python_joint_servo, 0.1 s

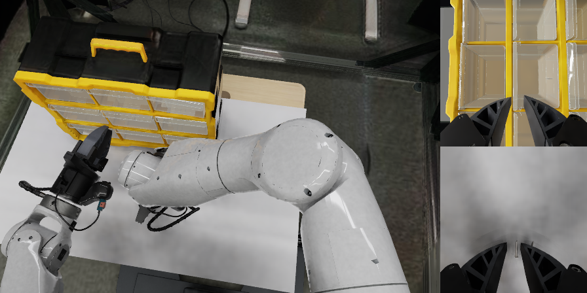R joints -7 -103 -41 -77 -67 -39 16, 293 169 12, 4 16 -99, -97 25 0, 18. L joints 126 -92 -112 -116 85 -34 11, 379 261 195, 98 -22 0, 0 0 -100, 27. Camera 125 -34 844, 37 6 -93, 17 -99 0
right.servo_j([-0.129, -1.795, -0.707, -1.339, -1.175, -0.685, 0.281])
right.gripper.move(0.018)
left.servo_j([2.198, -1.608, -1.953, -2.018, 1.477, -0.587, 0.195])
left.gripper.move(0.027)

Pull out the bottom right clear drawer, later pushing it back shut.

right.servo_j([-0.141, -1.801, -0.715, -1.323, -1.185, -0.682, 0.271])
right.gripper.move(0.019)
left.gripper.move(0.028)
